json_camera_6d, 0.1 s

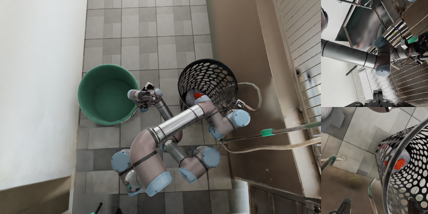R 416 49 1121, 15 -1 99, -46 -89 6, 88. L -18 -56 1121, 65 13 -75, 76 -20 62, 0. Camera 1731, 0 -25 -97
{"right": {"position": [0.416, 0.049, 1.121], "rotation": [-0.875, 0.465, 0.134, -0.462, -0.885, 0.057], "gripper": 0.088}, "left": {"position": [-0.018, -0.056, 1.121], "rotation": [0.075, 0.971, 0.226, 0.760, -0.203, 0.618], "gripper": 0.000}}

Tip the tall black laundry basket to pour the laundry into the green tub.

{"right": {"position": [0.431, 0.010, 1.159], "rotation": [-0.805, 0.576, 0.141, -0.569, -0.817, 0.089], "gripper": 0.088}, "left": {"position": [-0.011, -0.063, 1.185], "rotation": [0.033, 0.994, 0.104, 0.823, -0.086, 0.561], "gripper": 0.000}}
